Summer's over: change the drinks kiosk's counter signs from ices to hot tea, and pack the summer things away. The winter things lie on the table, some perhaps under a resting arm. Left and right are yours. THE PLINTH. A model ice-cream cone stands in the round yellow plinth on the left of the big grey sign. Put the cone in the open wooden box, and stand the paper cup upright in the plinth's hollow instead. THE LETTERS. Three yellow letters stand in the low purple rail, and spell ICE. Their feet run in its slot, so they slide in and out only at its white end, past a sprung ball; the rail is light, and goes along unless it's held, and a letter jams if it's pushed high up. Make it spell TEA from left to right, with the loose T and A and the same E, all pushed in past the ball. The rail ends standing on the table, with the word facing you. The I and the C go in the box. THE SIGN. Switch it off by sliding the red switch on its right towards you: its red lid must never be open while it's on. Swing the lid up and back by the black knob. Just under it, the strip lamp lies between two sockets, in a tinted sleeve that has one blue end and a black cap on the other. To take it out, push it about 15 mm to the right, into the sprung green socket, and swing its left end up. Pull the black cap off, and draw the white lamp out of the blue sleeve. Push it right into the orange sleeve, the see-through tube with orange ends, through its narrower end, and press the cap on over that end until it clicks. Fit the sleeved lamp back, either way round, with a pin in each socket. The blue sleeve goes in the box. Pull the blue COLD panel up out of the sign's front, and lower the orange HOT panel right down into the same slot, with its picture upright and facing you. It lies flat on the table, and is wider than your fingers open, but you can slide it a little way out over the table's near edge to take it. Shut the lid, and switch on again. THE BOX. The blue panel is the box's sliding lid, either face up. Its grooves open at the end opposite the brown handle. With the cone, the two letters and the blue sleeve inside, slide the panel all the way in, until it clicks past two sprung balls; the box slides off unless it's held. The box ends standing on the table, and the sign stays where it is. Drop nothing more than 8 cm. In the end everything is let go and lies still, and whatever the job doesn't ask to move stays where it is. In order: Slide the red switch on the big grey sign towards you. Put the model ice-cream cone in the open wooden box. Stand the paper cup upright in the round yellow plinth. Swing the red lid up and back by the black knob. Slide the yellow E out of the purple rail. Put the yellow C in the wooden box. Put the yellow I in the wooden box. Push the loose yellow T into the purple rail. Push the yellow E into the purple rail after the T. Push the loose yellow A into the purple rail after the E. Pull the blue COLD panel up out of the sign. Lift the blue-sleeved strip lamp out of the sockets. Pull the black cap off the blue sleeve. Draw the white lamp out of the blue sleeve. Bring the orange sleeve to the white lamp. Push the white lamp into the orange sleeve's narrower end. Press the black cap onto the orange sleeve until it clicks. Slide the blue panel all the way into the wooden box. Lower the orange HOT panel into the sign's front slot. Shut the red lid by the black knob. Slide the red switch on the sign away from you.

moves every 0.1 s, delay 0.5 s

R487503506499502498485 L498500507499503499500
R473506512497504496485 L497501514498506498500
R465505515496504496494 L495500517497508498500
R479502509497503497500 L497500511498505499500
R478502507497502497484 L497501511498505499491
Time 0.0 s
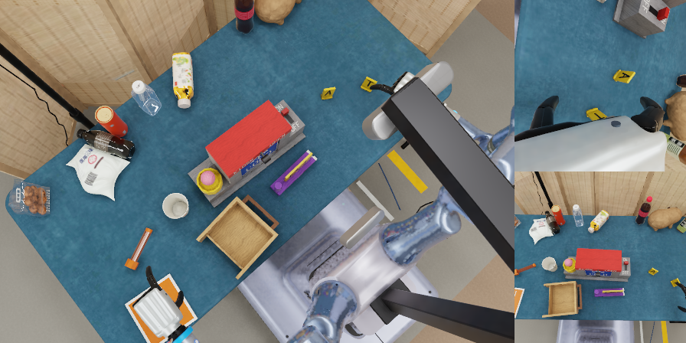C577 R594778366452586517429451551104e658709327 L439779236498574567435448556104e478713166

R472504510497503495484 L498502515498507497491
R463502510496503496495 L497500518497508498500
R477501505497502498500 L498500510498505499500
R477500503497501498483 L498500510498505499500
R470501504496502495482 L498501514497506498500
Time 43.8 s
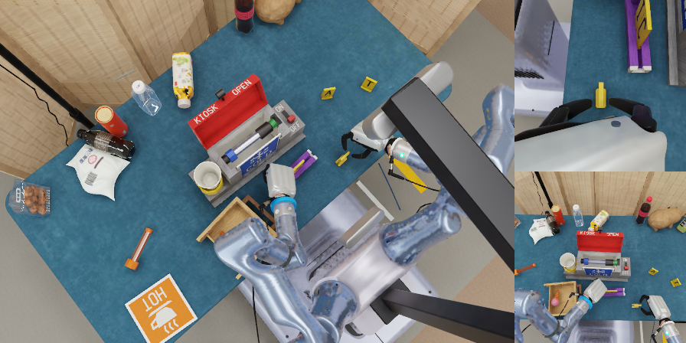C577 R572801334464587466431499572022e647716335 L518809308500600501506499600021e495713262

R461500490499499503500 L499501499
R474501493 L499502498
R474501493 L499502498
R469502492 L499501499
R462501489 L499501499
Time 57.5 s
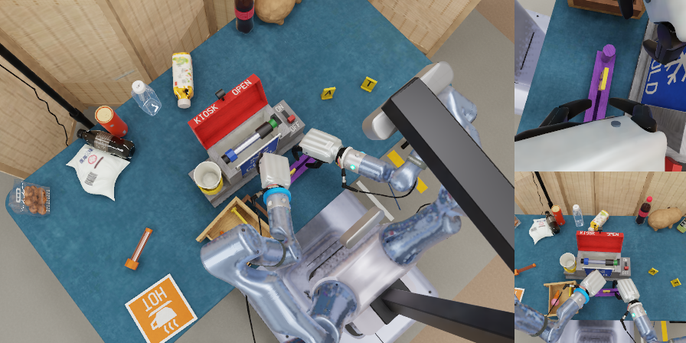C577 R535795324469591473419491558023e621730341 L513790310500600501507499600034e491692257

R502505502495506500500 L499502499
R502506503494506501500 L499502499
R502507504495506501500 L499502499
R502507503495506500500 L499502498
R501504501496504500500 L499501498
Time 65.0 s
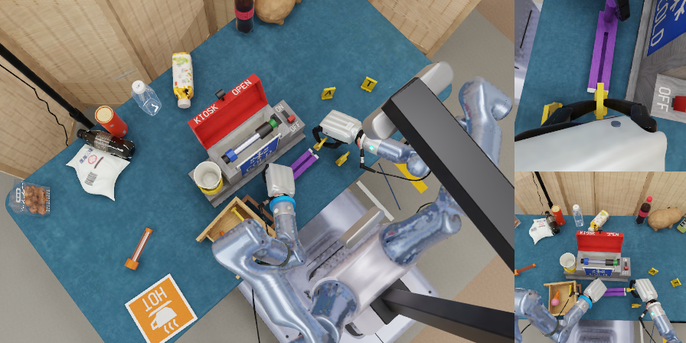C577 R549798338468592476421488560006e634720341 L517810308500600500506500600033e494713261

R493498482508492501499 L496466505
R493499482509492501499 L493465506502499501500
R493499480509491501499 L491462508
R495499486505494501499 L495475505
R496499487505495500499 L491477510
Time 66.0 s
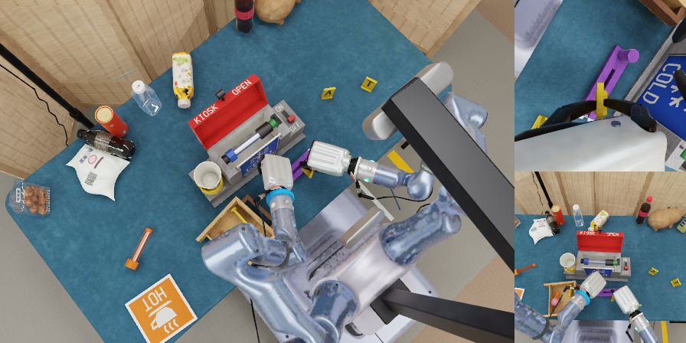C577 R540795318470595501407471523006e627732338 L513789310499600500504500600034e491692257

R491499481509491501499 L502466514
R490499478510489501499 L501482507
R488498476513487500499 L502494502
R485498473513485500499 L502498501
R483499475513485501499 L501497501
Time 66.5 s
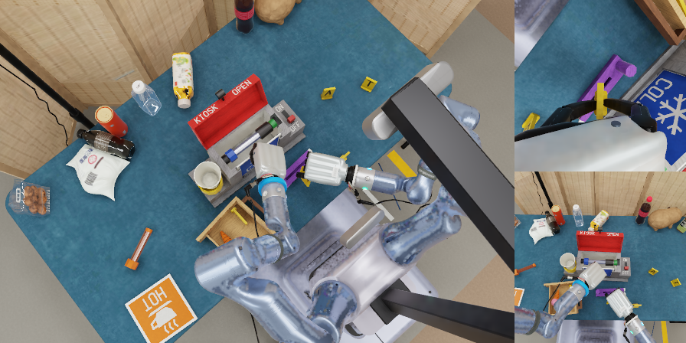C577 R537794312469595511405468507006e623735338 L509776315500600500504500600034e490679250

R482499476513485501499 L501497501
R481498476513486500499 L501498501
R478498477514486501499 L502498501
R477499478514486501499 L502498501
R476500478514486501499 L502498501
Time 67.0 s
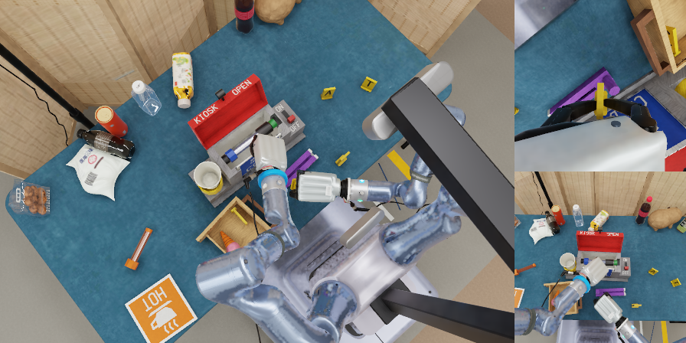C577 R531793301465590525407469480006e615737338 L509770318500600500505500600034e492672246

R474500478514487501499 L502498501
R472500477515488501499 L502498501
R470500477515488501499
R482501484508493500499
R482501485508494500499
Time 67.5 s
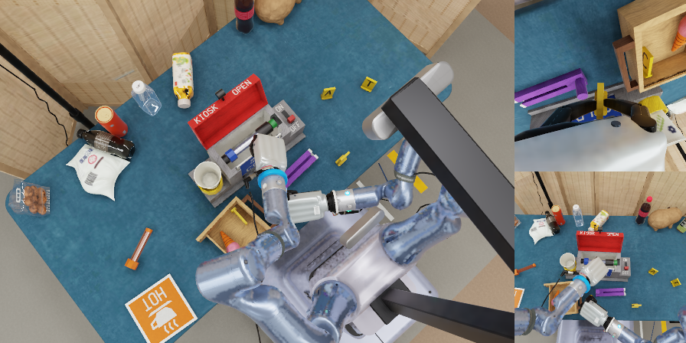C577 R520792291455581538416477450006e602736337 L509770318500600500505500600034e492672246

R476503481513493501499
R479501482510494501499
R488512485506496500499
R489521488506496500499
R496531488504497500499
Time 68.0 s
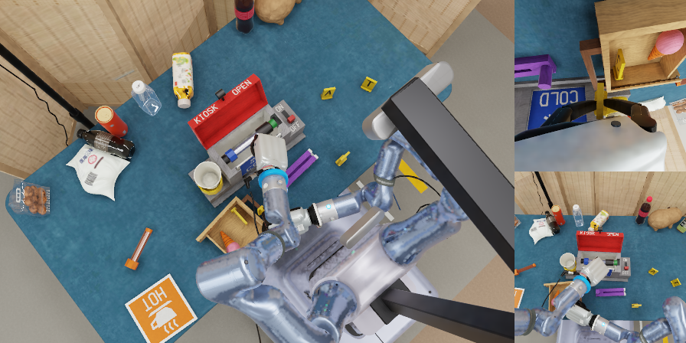C577 R508791282447570547427490432006e588734334 L509770318500600500506500600034e492672246

R502535491
R505525494
R502509497500500500523
R500501499500500500523
R501500500500500500513
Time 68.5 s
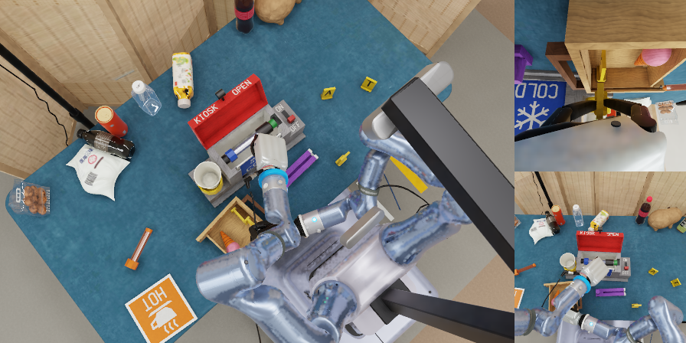C577 R499797275442562552433499426006e579735328 L509770318500600500506500600034e492672246

hold
hold
hold
hold
R498486503
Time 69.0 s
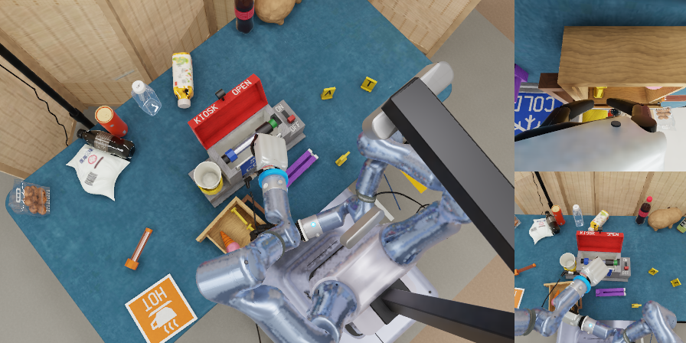C577 R500804273441562552433500425017e579741324 L509770318500600500506500600034e492672246

R496471504
R496477504
R497479503
R496472504
R495477503
R507491514496504502500
R518497523492508504500
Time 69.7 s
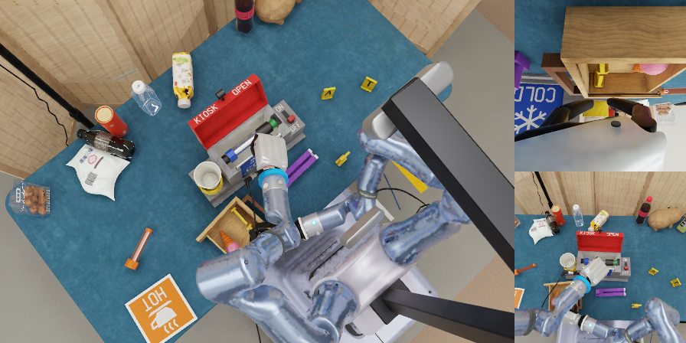C577 R499798274441561553433500426018e579737327 L509770318500600500506500600034e492672246

R519498525492508505500
R519497525491509505505
R521497527491510506505
R517498522493508504500
R518498521493509504500
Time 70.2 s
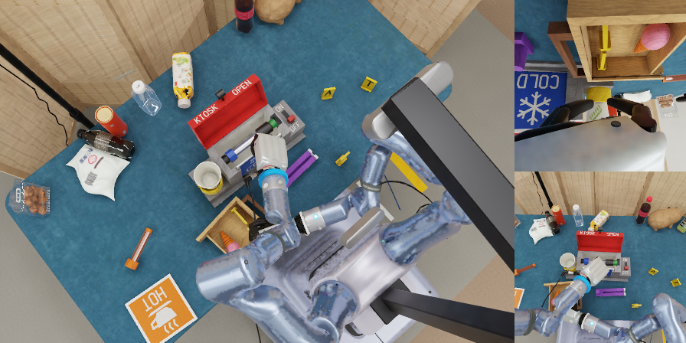C577 R500789278442562552431495428018e581732331 L509770318500600500506500600034e492672246

R521497525490511506500
R516499518492508504500
R516499519493509505505
R521499523490512506505
R516501517494509504500
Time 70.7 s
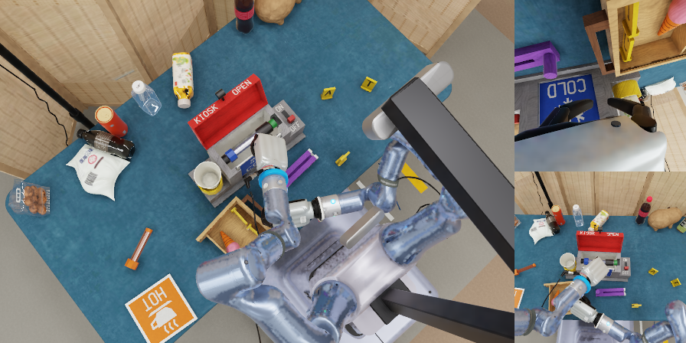C577 R510787291444565551422479442019e594738334 L509770318500600500506500600034e492672246

R515500515494508504505
R520500520490511506500
R525501526489515506500
R525501525489515507500
R521501521489513506505 L499514493499501500500
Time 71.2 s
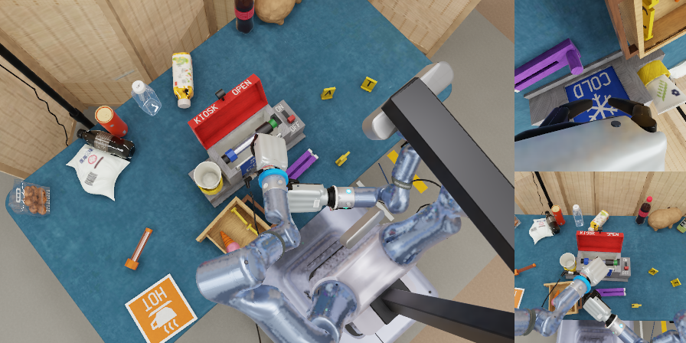C577 R519786302448568551415464461020e606743333 L509770318500600500506500600034e492672246

R519501519491511505505 L498527486499503500500
R516501516493509505500 L498533481498502500500
R516502516493509504500 L501531481499502500500
R517502516492510504500 L505530480500503500500
R516501516493510504500 L507530479499503499500
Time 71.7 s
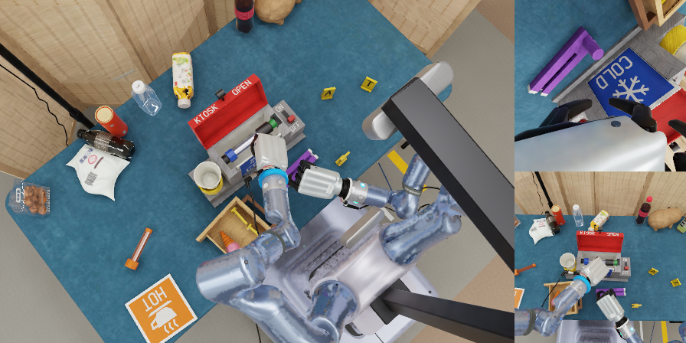C577 R530786313451572549414450488022e617748330 L509770318500600501506499600034e491673247

R516501517493510505500 L505531483499503499500
R517502519492510505500 L503534486
R516502517493509504500 L501533488500502499500
R519503521491511505505 L501519493
R523503526489514506505 L499506497
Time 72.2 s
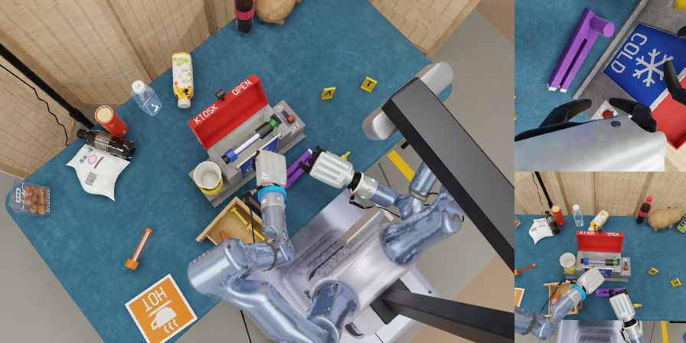C577 R538787322454575547418443510024e624751326 L510784309499600500511500599034e485686250

R516503518494510503500
R515503517493509503505
R520504522490512506500
R516502518494509503500
R516503518494509503500
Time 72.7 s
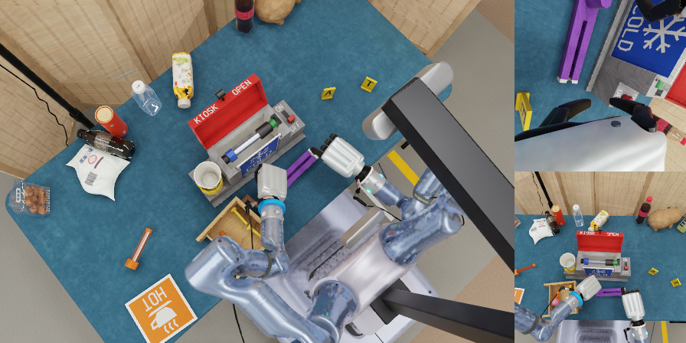C577 R547788331455578543428439533025e630752323 L511796304500600500515500599034e482700251

R520504523490511506500
R517504518493509503500
R516503518493509503500
R519504523490512505500
R516503519493509503500
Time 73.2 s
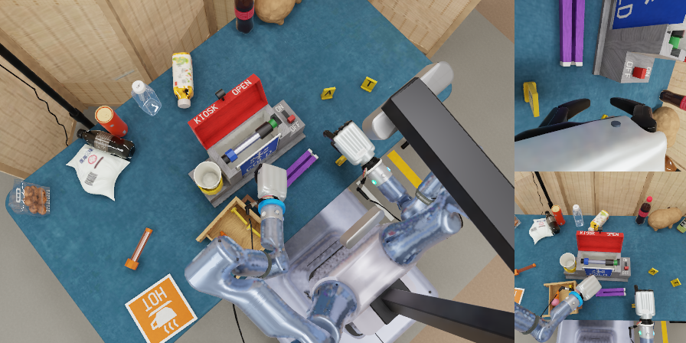C577 R555789340456580540439440553027e635752321 L511796304501600500515500599034e482700251

R516504518493509503500
R520505523490511505500
R516504518493509503500
R515504518493509503500
R519506523490511505500
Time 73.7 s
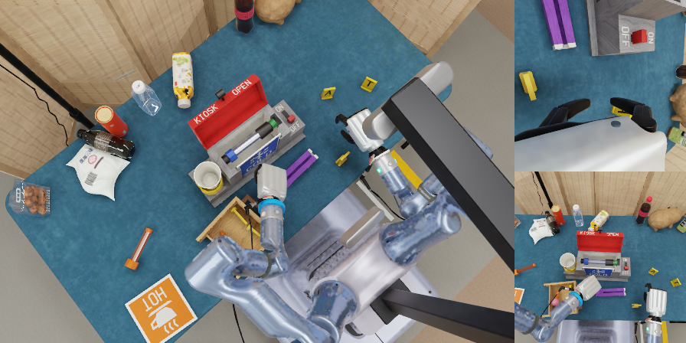C577 R564791351456582536455445571027e639750320 L511797304501600500515500599034e482700251

R516504519493509503500
R515504518493509503500
R518506523490512505500
R515504518493509503500
R514504518493509503500
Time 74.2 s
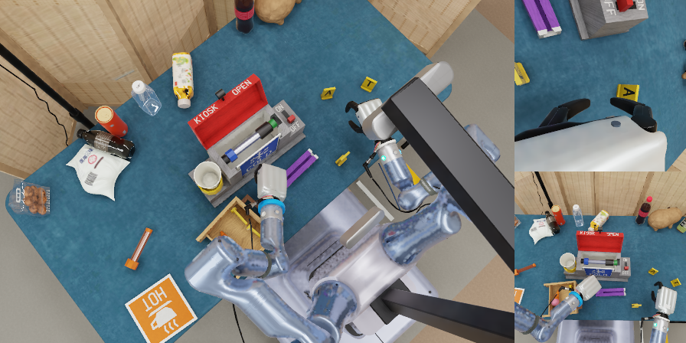C577 R572793360456584531472454584027e643747320 L511797304501600500515500599034e482700251

R517506523490513504500
R522506528489516505500
R519506526489515506500
R518506525490516505500
R516505523491515505500
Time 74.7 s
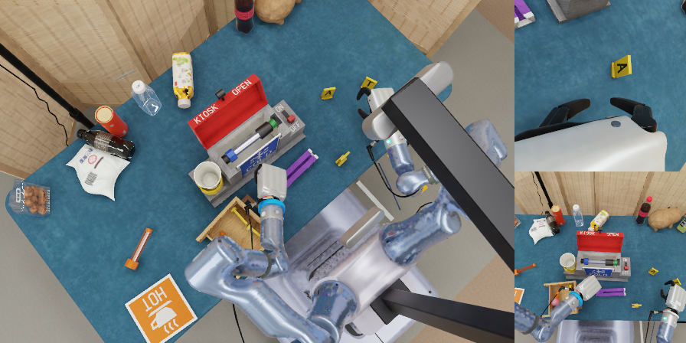C577 R580795370456585528490465593027e646743322 L511797304501600500515500599034e482700251

R509503514494509503500
R508503512495509503500
R507504513495510503500
R507504512495510503500
R504503507496506502500
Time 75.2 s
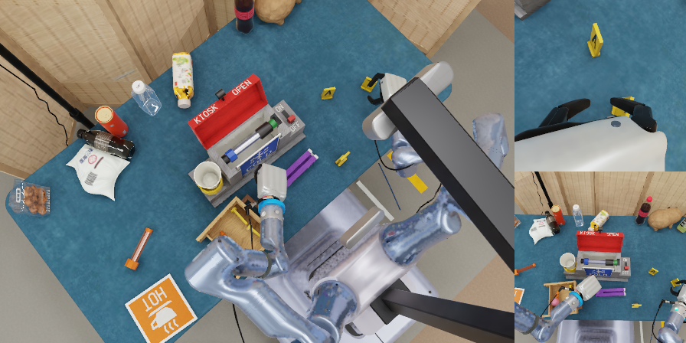C577 R591798383456586524518483597027e646740324 L511797304501600500515500599034e482700251

R503503506497505502500
R503503506497506502500
R503502506497506501500
R503502505497505501500
R503502506498505502500
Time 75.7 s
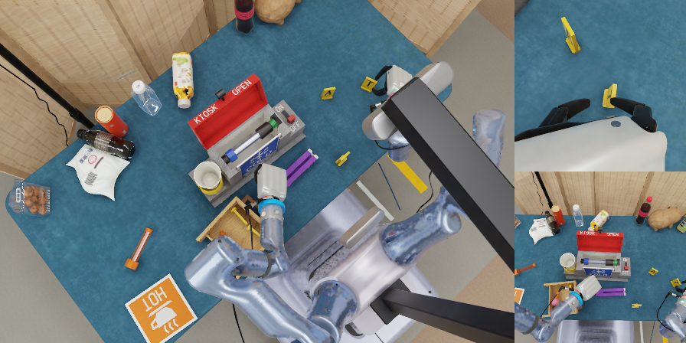C577 R595799389456586524535492593027e644740326 L511797304501600500515500599034e482700251

R503503506498505502500
R501502504498504502500
R498501501
R498501499
R499501499
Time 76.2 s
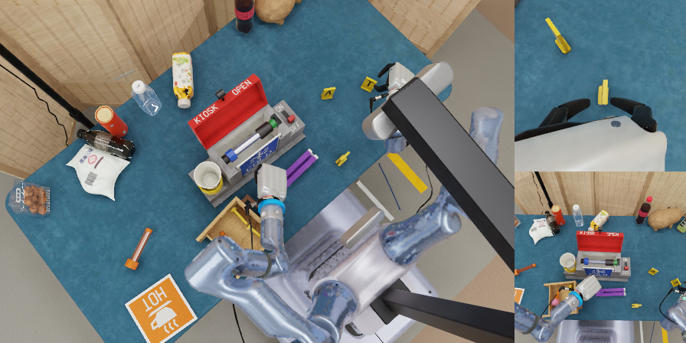C577 R598800392456587524544497590027e642740328 L511797304501600500515500599034e482700251

hold
hold
hold
hold
hold
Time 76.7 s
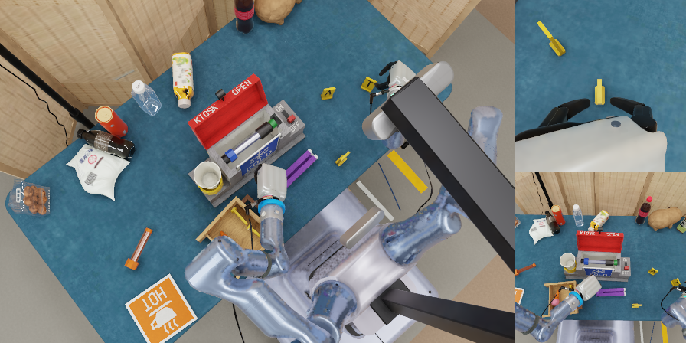C577 R598801394456586524548500588027e640740328 L511797304501600500515500599034e482701251

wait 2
R497512502 L510507507
R494523503 L520514513
R492526502 L522517512
R493522502 L515518509
R494520503 L507520504
R494519502 L503520502
R495513501 L500514500
R497507501 L501507499
R498502501501499499470 L501502499500500500463
R499500500500499499470 L500501500500500501463
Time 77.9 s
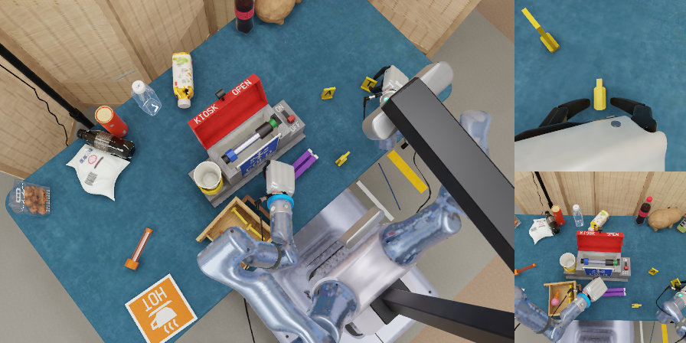C577 R596811395456586524548500588027e636744327 L518804309501600500515500599034e487708256

R499499500500499500495 L500500500500500501483
L500500500500500500483
L500500500500500500483
hold
R501491501 L500501500
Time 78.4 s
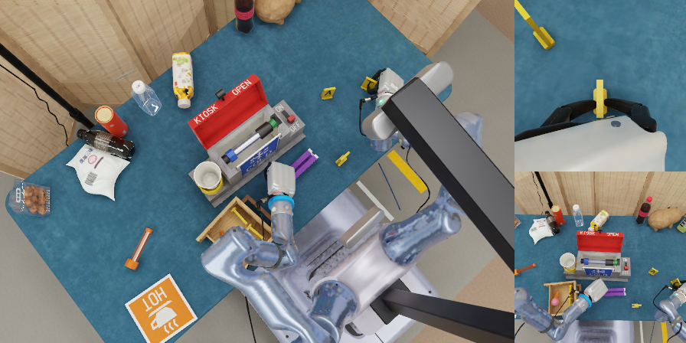C577 R595816395456586524548500588008e634747327 L518809309501600500515500599021e488713257

R501483501 L500502500
R502486501
R502488501
R501488500
R501487501
R501490500
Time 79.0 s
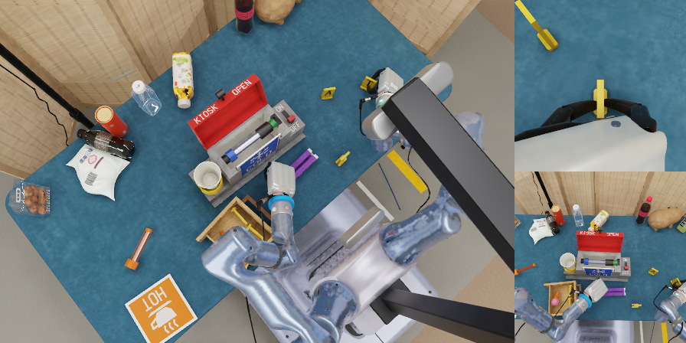C577 R594813395455586523547500588006e634746327 L518809309500600500515500599021e488714257

R501492500
R501492500
R501492500
R501492501
R501494501
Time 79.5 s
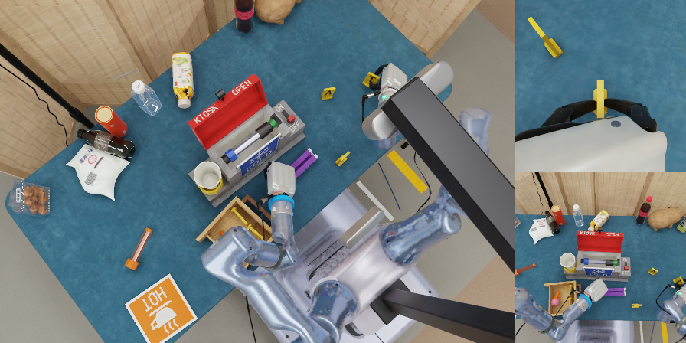C577 R594807395455586524547500588006e636743329 L518809309500600501515499599021e488714257

R501497501
hold
hold
hold
R490502489501492500499
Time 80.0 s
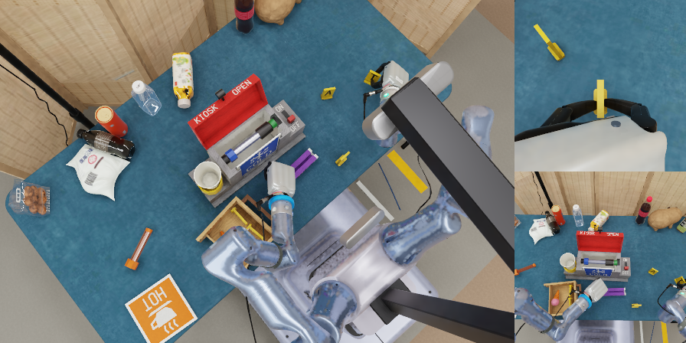C577 R595804395455586524547500588006e637741329 L518809309500600501515499599021e488714257

R480505479501484500499
R485506483500489500499
R486504484501489500499
R480503478501484500499
R477505471500480500499
R478502472501480501499
R479501471501480500499
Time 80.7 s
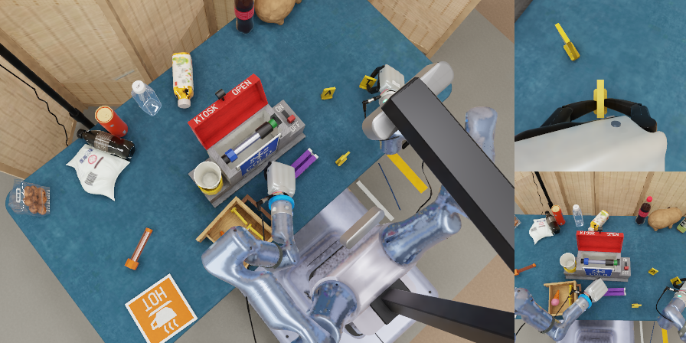C577 R590804391453586519536499593006e640741328 L518809309500600501515499599021e488714257

R479500471501480500499
R479499471500480501499
R480499470500480500499
R480498470500480500499
R480498470500480500499
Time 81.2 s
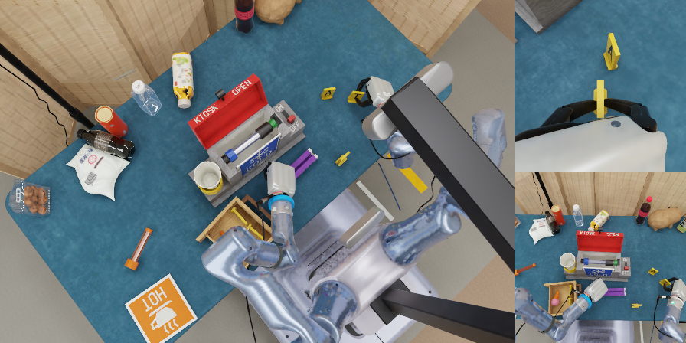C577 R580806379448586505507498600006e645738326 L518809309500600501515499599021e488714257

R480499471500480500499
R480500470500480500499
R480502471500480499499
R480504472500481499499
R488503484500488499499
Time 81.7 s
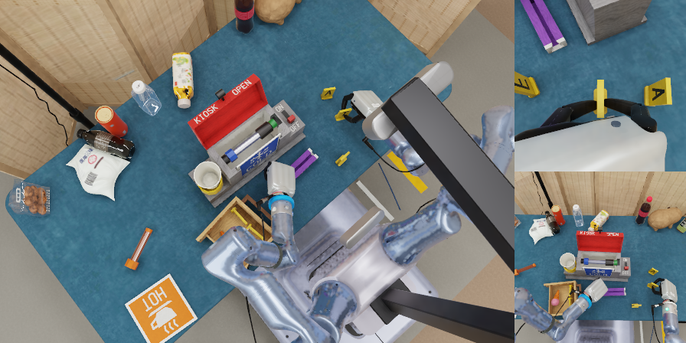C577 R569805364449585487472498596006e650732327 L518809309500600501515499599021e488714257

R490506487500490499499
R489508487500489499499
R488509484499489499499
R493506490499493499499
R496507494500497500499
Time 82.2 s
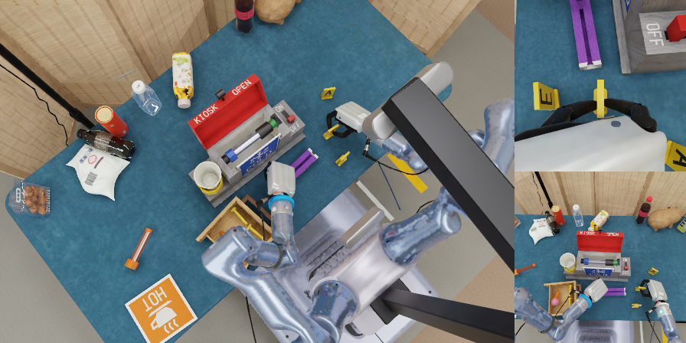C577 R559805350456585471443498582006e650727329 L518809309500600501515499599021e488714257

R496509496
R496509495
R497508496500499500499
R497507497
R497507496
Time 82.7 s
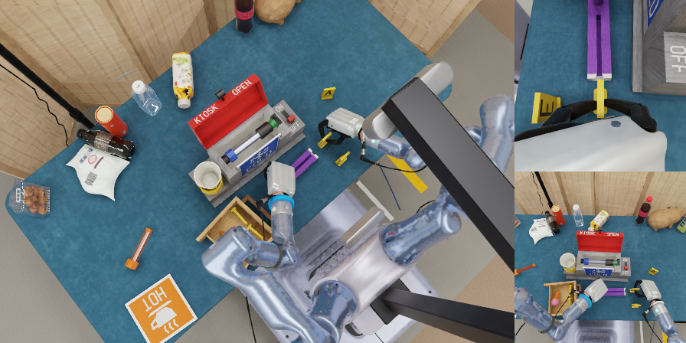C577 R555808345462585465432500573006e648727331 L518809309500600501515499599021e488714257

R497507495
R497505497
R498502499
hold
hold
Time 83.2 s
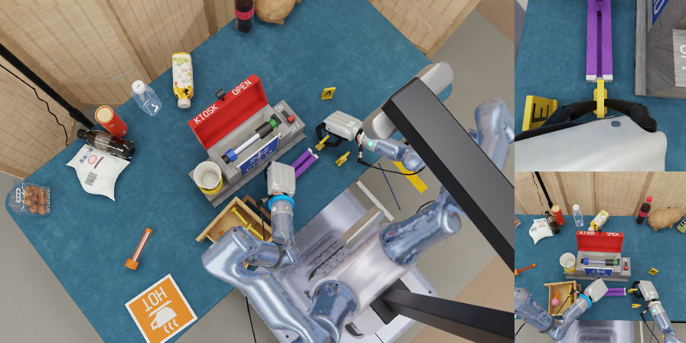C577 R554812344462586465431499573006e646731330 L518809309500600501515499599021e488714257

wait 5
R499500498
R497500497
R495500495
R494500494
R496500495
R496500495
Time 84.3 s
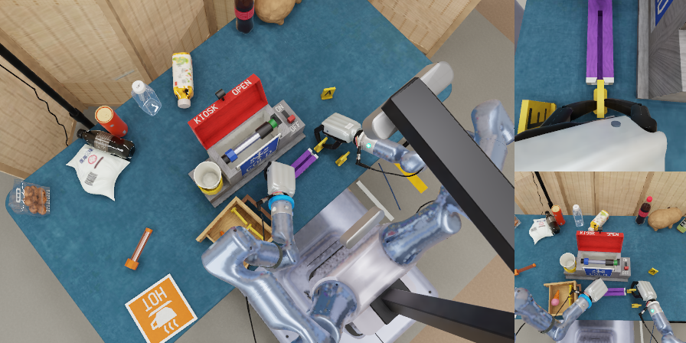C577 R553814343462586465431499572006e645732330 L518809309500600501515499599021e488714257

R495500495
R495500495
R494499494
R493499493
R493499493
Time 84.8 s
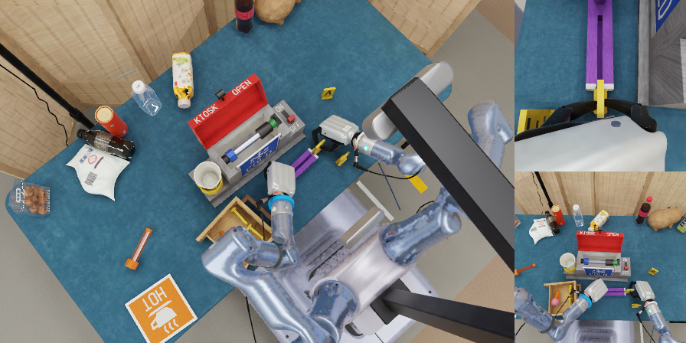C577 R551814341462586465431499572006e644734330 L518809309500600501515499599021e488714257

R493498492
R493498492 L501501499
R493498492 L501501499
R495498494 L501501499
R497498496 L501501499
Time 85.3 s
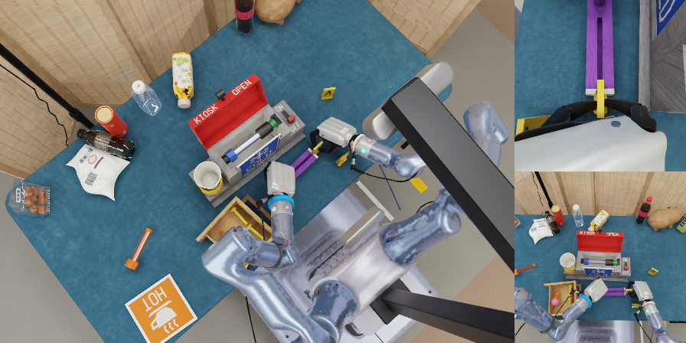C577 R549814339463586465431499573006e642736330 L518809309500600501515499599021e488714257

R497498497 L501501499
R497498497 L501501499
R497498497 L501501499
R498498497 L501501499
R498498497 L501501499
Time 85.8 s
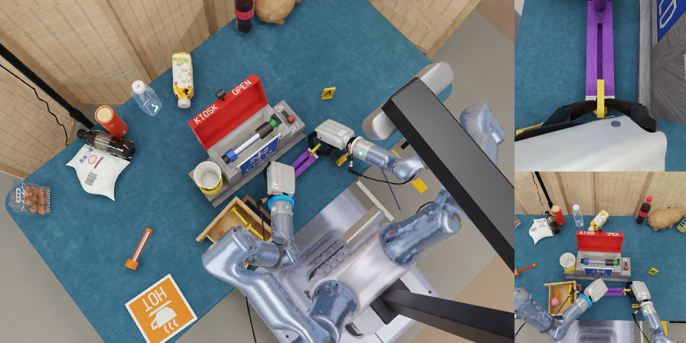C577 R548814338462586465431499573006e640738330 L518809309500600501514499599021e488714257

R498498497 L501501499
R489498489 L501501499
R481498481 L501501499
R476499477 L501501499
R477500479499500499499 L501501499
R478500479 L502501499
R479500481 L501501499
R479500481500501500499 L501501499
R478500480 L501501499
R482499484 L501501499
R486499487 L501501499
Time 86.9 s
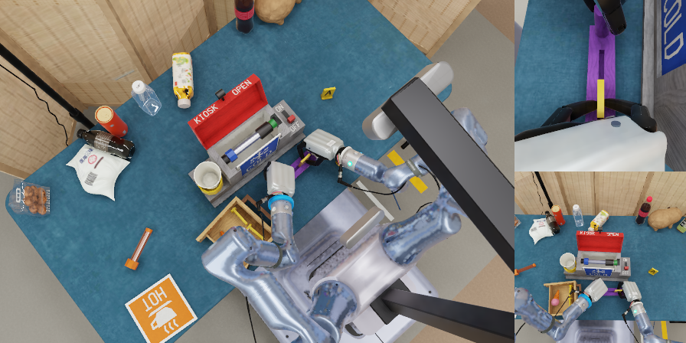C577 R538814328464586465430500572006e633744329 L518809309500600501514499599021e488714257

R491499493500500500527 L501501499
R495499497500499501527 L501501499
R498499499500499501514 L501501499
R502502502501500499505 L501501499
R503503503 L501501499
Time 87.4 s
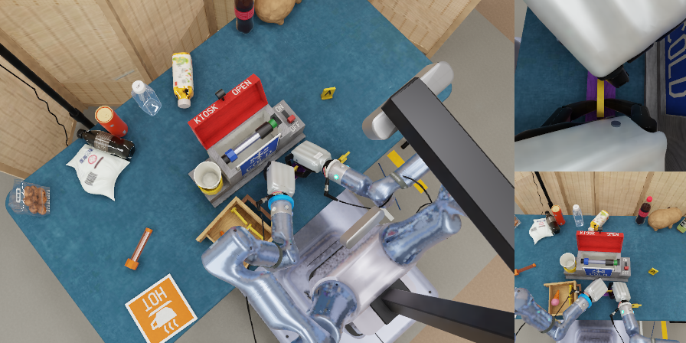C577 R529814320464587465431500572006e623751326 L518809309500600501514499599021e488714257

R502502503 L501501499
R502502502 L501501499
R514490513 L501501499
R525477525 L501501499
R534474533501502500500 L501501499
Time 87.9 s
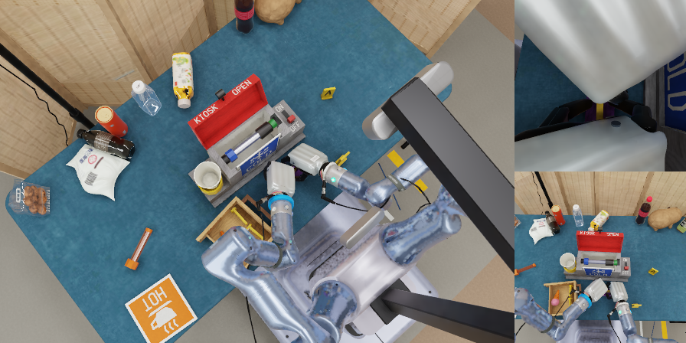C577 R527813318463586465430499572022e622752326 L518809309500600501515499599021e488714257

R536474531 L501501499
R538484523502501501507 L501501499
R538492515502500501507 L501501499
R540497510501500500505 L501501499
R524498507 L501501499
R525500505501500498505 L501501499
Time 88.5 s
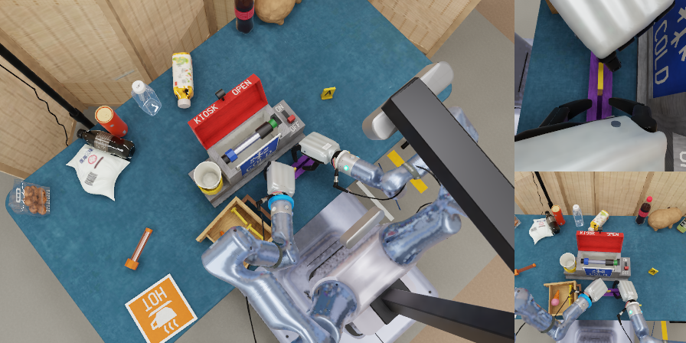C577 R536804326462586465431499572022e631743331 L518809309500600501515499599021e488714257

R532499503500499499505 L501501499
R538500506501500498505 L501501499
R526501505 L501501499
R521503504 L501501499
R520505503500500498500 L501501499
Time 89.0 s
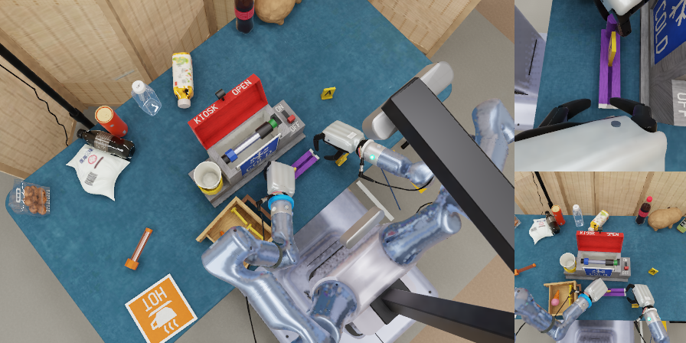C577 R551799331460585466431496572026e647730330 L518809309500600501515499599021e488714257

R521507504500500496500 L501501499
R517505503 L501501499
R515504503 L501501499
R513504503 L501501499
R511504503 L501501499
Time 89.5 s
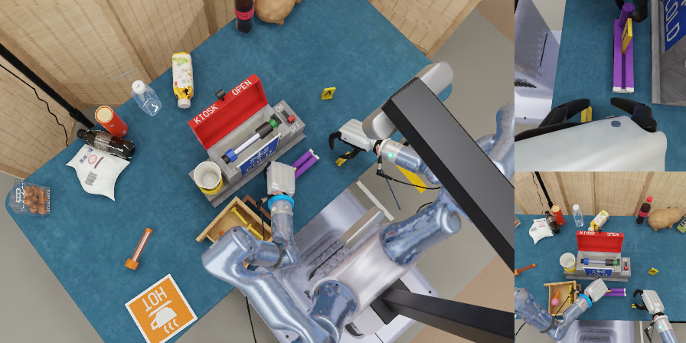C577 R563799332460585465431497572028e656721326 L518809309500600501515499599021e488714257

R511504502 L501501499
R511504502500501498500 L501501499
R511504503 L501501499
R508503502 L501501499
R505503502 L501501499
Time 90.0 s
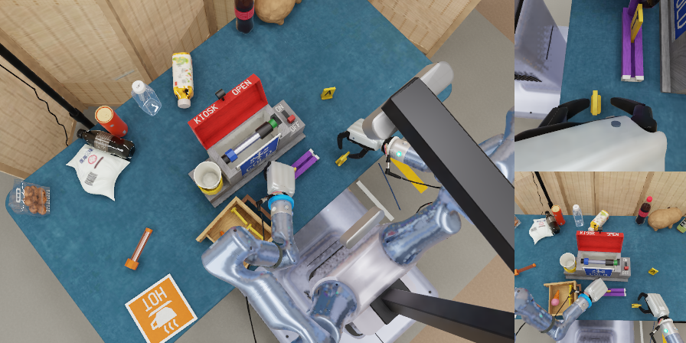C577 R569800333462586465430498572028e659717325 L518809309500600501515499599021e488714257

R503502502 L501501499
R503502502 L501501499
R503502502 L501501499
R503502502 L501501499
R503502502 L501501499
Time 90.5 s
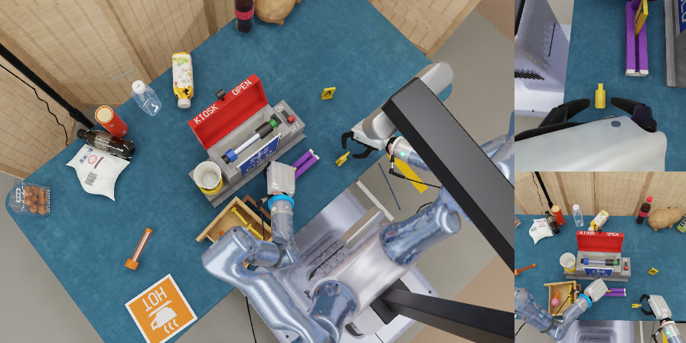C577 R572800333462586465431499572028e660716324 L518809309500600501515499599021e488714257

R503502502 L501501499
R502501501 L501501499
L501501499
L501501499
L501501499
R499512499 L501501499
R497523498500501499500 L501501499
R495525496 L501501499
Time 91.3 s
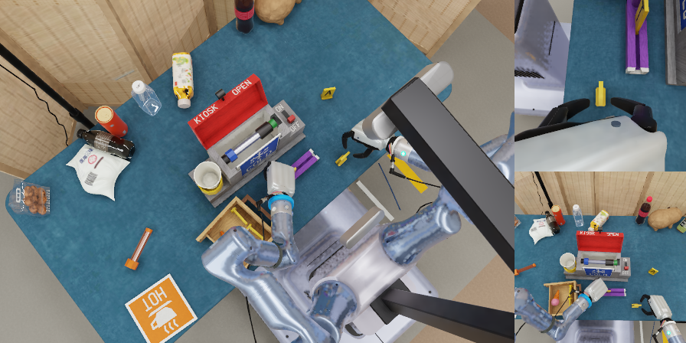C577 R573801334463586465431499572028e660717324 L518809309500600501515499599021e488714257

R494521497 L501501499
R495519497 L501501499
R494518496 L501501499
R495512497 L501501499
R497506498
R498501500500500501469
R498500500500500500469
